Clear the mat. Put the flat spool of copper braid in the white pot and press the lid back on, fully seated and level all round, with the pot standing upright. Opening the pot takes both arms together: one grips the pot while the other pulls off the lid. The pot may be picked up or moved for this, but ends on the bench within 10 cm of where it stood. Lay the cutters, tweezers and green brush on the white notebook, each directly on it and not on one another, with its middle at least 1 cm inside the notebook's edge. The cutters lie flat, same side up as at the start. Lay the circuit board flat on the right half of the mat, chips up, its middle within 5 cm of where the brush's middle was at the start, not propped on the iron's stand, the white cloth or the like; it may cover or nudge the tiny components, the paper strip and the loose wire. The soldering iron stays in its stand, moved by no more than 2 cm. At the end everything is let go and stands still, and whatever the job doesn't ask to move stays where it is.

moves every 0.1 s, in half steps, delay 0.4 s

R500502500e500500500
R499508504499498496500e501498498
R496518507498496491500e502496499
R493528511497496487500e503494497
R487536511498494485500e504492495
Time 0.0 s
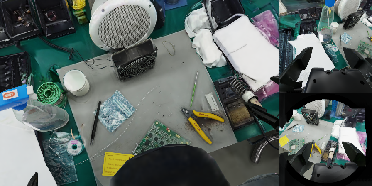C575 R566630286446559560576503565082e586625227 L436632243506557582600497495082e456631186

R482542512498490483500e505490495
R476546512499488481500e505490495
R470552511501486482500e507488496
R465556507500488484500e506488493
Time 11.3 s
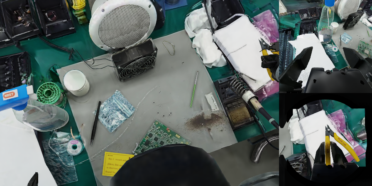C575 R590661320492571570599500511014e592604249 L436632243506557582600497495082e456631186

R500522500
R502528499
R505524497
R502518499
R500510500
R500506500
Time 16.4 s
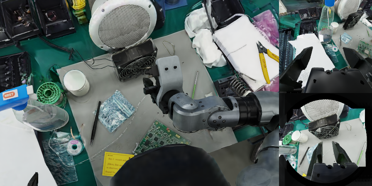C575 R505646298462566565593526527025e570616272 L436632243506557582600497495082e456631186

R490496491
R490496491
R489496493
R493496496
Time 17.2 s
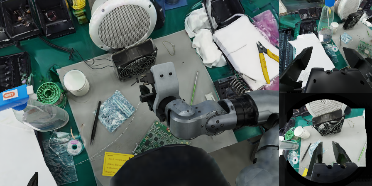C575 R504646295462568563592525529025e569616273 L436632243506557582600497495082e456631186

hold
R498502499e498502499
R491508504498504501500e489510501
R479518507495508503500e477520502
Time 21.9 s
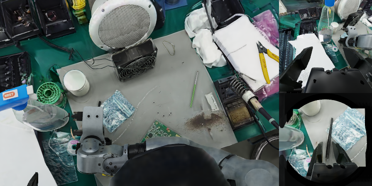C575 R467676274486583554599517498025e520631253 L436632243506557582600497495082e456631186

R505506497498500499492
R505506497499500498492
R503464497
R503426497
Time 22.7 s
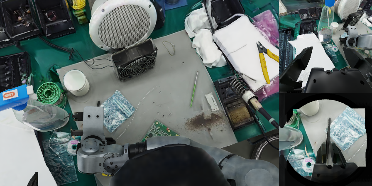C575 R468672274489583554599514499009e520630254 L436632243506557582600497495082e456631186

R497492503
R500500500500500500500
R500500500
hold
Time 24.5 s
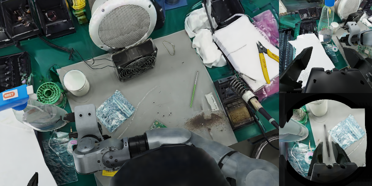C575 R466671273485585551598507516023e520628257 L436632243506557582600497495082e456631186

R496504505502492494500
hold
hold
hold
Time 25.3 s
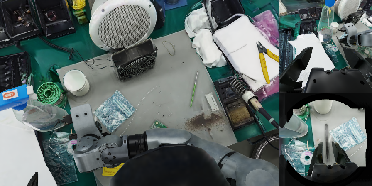C575 R466673274485585550597502525023e519628256 L436632243506557582600497495082e456631186

R500502500
R500506500
R500508500
R502510501
R502510501
R502512499
R502512499
R502512499
R502510501
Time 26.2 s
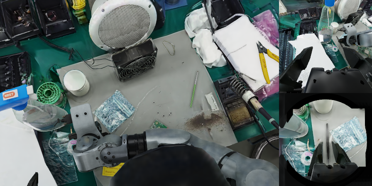C575 R466674274485585550597503525023e519628256 L436632243506557582600497495082e456631186

R501510502
R501510502
R504512501
R504512501
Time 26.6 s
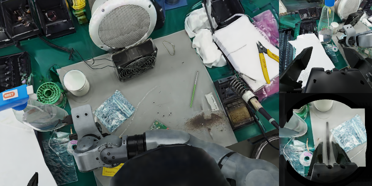C575 R466675273485586549597503525023e519628256 L436632243506557582600497495082e456631186

R502510501
R501510502
R502512501
R500500500500500500500
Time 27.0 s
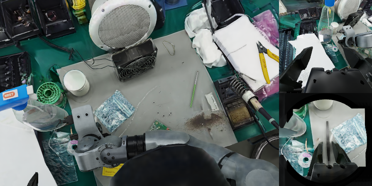C575 R466677273485586549597503525023e519628255 L436632243506557582600497495082e456631186

R500500500
hold
hold
R502500501500500500477
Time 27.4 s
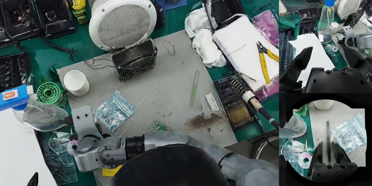C575 R465677273485585550597503525023e518628255 L436632243506557582600497495082e456631186

R500500500500500500477
R500500500502500501490
R500500500500500500493
R500500500500500500493
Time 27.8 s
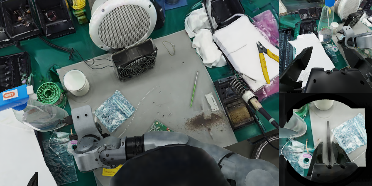C575 R465677273485585550597503525011e518628255 L436632243506557582600497495082e456631186

R501502498500500500493
hold
hold
R500460500
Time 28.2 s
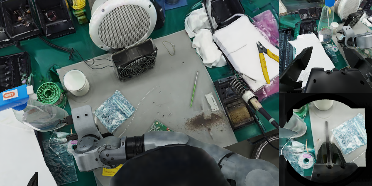C575 R465677273485585550597503524008e519628255 L436632243506557582600497495082e456631186

R500420500
R497430497
R497464495
R500492500
R499496502
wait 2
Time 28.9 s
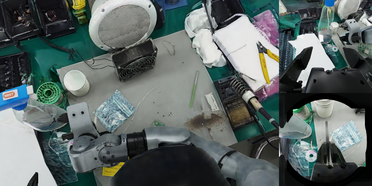C575 R465667273484585550597503525008e519627257 L436632243506557582600497495082e456631186

hold
hold
hold
hold
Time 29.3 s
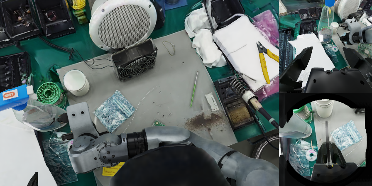C575 R465667273484585550597503525008e519627258 L436632243506557582600497495082e456631186

Re502502501
R504500501499498502493e508508500
R507498504500496506493e518516501
R512496508501496511493e529526500
R519490515505496514494e538532498
R525486521508498517494e545536494
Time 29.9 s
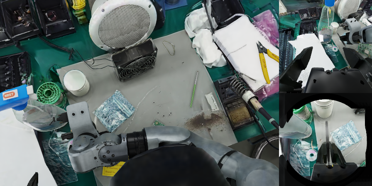C575 R465667273484586549597503525008e520628258 L436632243506557582600497495082e456631186

R535480530512500518493e553538488
R550478538519504515494e559540483
R566474547524510513494e562538478
R578470550528514510494e566534472
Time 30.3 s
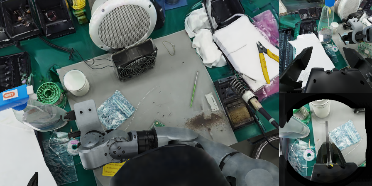C575 R469667275479584549596509526008e526632257 L436632243506557582600497495082e456631186

R592468552529516506494e567530466
R603466549531518500494e566526462
R608464544533520494494e562520461
R608464536531520492494e558514462
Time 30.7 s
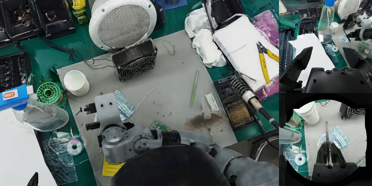C575 R481665282476578559597513522008e537639253 L436632243506557582600497495082e456631186

R600464527530518489494e551510464
R588468518526516488494e542506468
R567474512520512489494e532502475
R544482506512508493494e519502482
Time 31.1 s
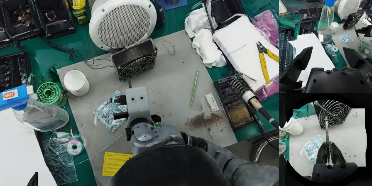C575 R500661290486567573599507512008e548643247 L436632243506557582600497495082e456631186

R520492501507504496494e509500490
R507498496
R504502495
R500504494
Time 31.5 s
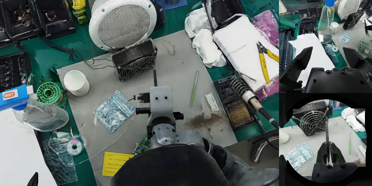C575 R513656293497558582600500504008e554644243 L436632243506557582600497495082e456631186

R500504494
R500504494
R500504494
R499502496
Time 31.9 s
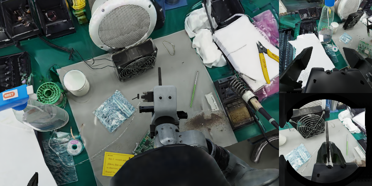C575 R514656294498556583600499502008e555644242 L436632243506557582600497495082e456631186

hold
hold
hold
R502502507e499500504
R512504524502504494494e501498511
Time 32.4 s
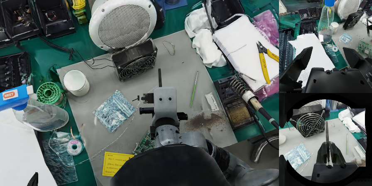C575 R514656293498556583600499503008e555644242 L436632243506557582600497495082e456631186

R528510549504508486494e502496521
R547514577506514479494e504492532
R569516597506520477494e506490539
R591512616507526475494e506486547
R613508624504532476494e507480552
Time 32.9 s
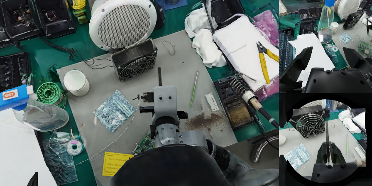C575 R515656296500555583600497502008e555643244 L436632243506557582600497495082e456631186

R631502627501536480494e507476558
R646498619495540486494e507470558
R655496607491542494494e507466558
R654496588489542503494e506462555
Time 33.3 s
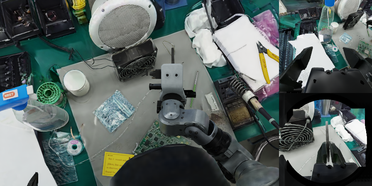C575 R528658314517550585598484490008e556641251 L436632243506557582600497495082e456631186

R649498570486540513494e508460554
R631502550485536523494e507458550
R609506534485532531494e507458543
R581510522486526536494e506460539
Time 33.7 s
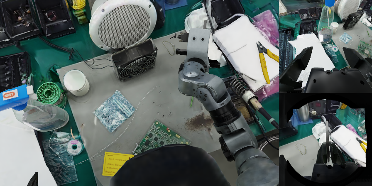C575 R552658334537551577593477470008e557636261 L436632243506557582600497495082e456631186

R559512512488522536494e506462533
R537510508491516535494e505468526
R521506506494510529494e503474519
R511502505497506520494e503482513
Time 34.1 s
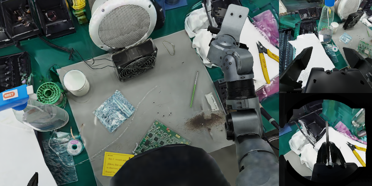C575 R571658341542564565588488455008e558629268 L436632243506557582600497495082e456631186

R505496504499504510494e502490507
R502490507
R500488508
R500488508
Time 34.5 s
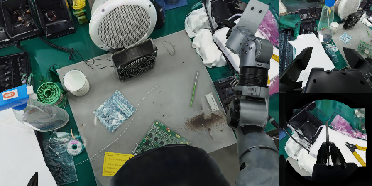C575 R575661341535574558586500449008e559625272 L436632243506557582600497495082e456631186

R500486508
R498490506
R497494503
R498496501
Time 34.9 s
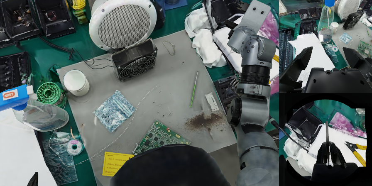C575 R576661341534574557585501448008e559624273 L436632243506557582600497495082e456631186

hold
hold
hold
R499510502
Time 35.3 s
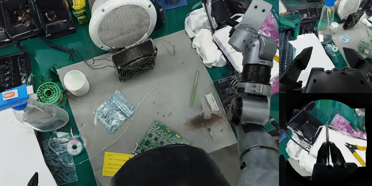C575 R575660342534574558585502448008e559624273 L436632243506557582600497495082e456631186

R500522500
R502534501
R503538497
R503532497
R502526494
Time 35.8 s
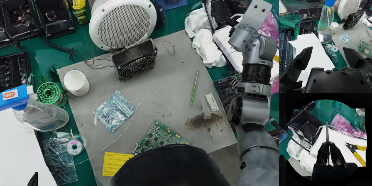C575 R575661342533574559585504447008e559624273 L436632243506557582600497495082e456631186

R502522494
R501516496
R502516494
R502514494497498497514
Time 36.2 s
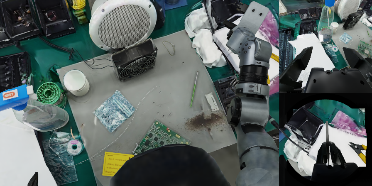C575 R575665343533574559585504447008e558624273 L436632243506557582600497495082e456631186

R502514494499498498512
R502514492497500497509
R502510494
R502506494
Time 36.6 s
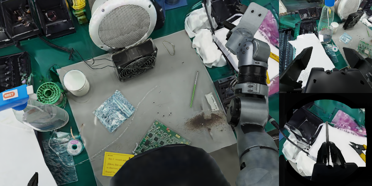C575 R575665343533573560585505447010e558625272 L436632243506557582600497495082e456631186

R501506496
R499486496
R501466496
R498448499
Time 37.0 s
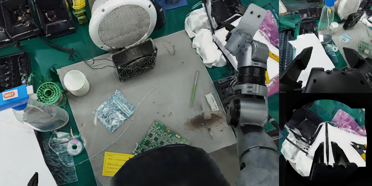C575 R575666343534573559585504447018e558625272 L436632243506557582600497495082e456631186

R497438503
R498452506
R498470506
R498484506
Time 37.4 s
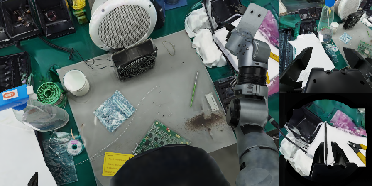C575 R576663341535574557585500448018e558625272 L436632243506557582600497495082e456631186

R498486508
R498486508505500504500
R498486508505500504500
R498490506
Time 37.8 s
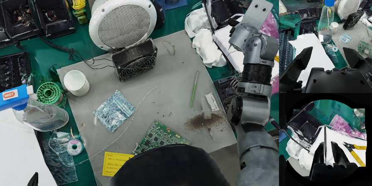C575 R576659341535574557585500448018e559624273 L436632243506557582600497495082e456631186

R499494504
hold
hold
hold
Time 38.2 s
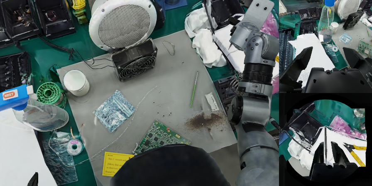C575 R575658342534574558585502448019e559623273 L436632243506557582600497495082e456631186

hold
Re501502498
R499500496501500496500e504508493
R494500490505498491500e507520483
R488500484506496485500e509530474
R469504475508492486500e511536466
R449510465508488488500e512540458
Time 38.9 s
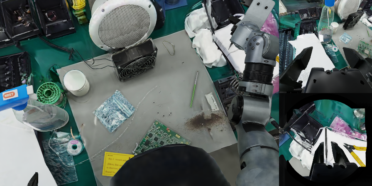C575 R575657342534573559585503447019e559624272 L436632243506557582600497495082e456631186

R431518450504484493500e514542450
R412526435499478498500e515540446
R400536417493476504500e514536442
R394542401485474510500e514532440
